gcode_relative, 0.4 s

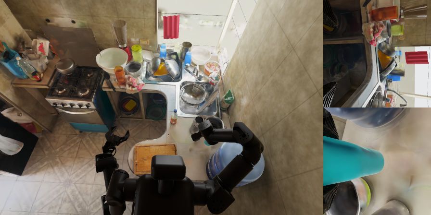R 444 -372 164, 17 -43 -89, 93 37 0, 79. L 486 333 171, 93 -26 -27, -27 -96 1, 95. Camera -103 27 1383, 55 1 -84, 5 -100 2

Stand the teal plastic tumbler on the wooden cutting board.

T1 G91 G1 X-8.6 Y21.0 Z-0.2 A0.1 B0.1 C5.1 S38.0
